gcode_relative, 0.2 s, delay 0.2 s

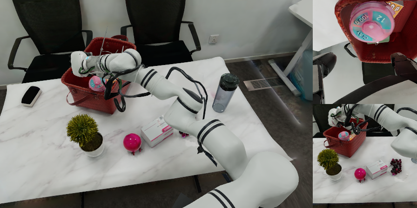R 651 -217 244, 9 -75 -65, 99 14 -3, 88, tips 47 31 151, 47 147 164, 17 89 88, 0 92 82, -18 95 79. Camera 117 220 849, 31 -53 -79, -86 -51 0

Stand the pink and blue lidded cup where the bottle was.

G91 G1 X-1.3 Y-0.8 Z-1.1 A0.1 B0.2 C0.1 S93.0
